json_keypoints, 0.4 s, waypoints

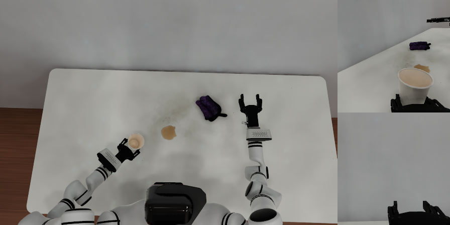R 511 -344 147, 100 2 1, 2 -100 -5, 62. L 315 171 49, 69 -46 -55, -65 -73 -20, 56. Camera 61 12 1325, 30 0 -95, 1 -100 0
{"right": {"points": [391.3, -346.8, 146.0, 510.2, -302.9, 148.5, 512.3, -384.8, 144.7]}, "left": {"points": [231.3, 226.9, 115.0, 289.8, 143.3, 41.3, 339.4, 199.0, 56.8]}}

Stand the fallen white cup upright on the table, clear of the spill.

{"left": {"points": [220.2, 239.7, 104.2, 289.2, 154.5, 42.9, 330.9, 215.3, 50.2]}}
